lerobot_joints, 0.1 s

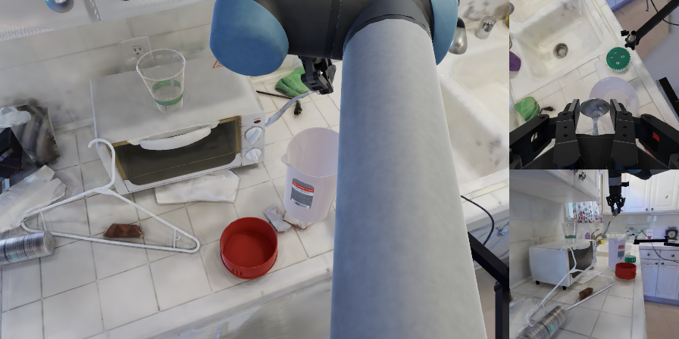R joints -210 -79 80 -106 -112 85, 569 -272 394, 2 -43 -90, -89 41 -21, 36. Camera 150 3 812, 54 -20 -81, -34 -94 0
{"j1.pos": -209.5, "j2.pos": -78.8, "j3.pos": 80.2, "j4.pos": -105.8, "j5.pos": -111.6, "j6.pos": 84.8, "grip.pos": 43}

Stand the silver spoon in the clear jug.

{"j1.pos": -208.3, "j2.pos": -76.3, "j3.pos": 76.9, "j4.pos": -101.1, "j5.pos": -122.0, "j6.pos": 75.5, "grip.pos": 0}
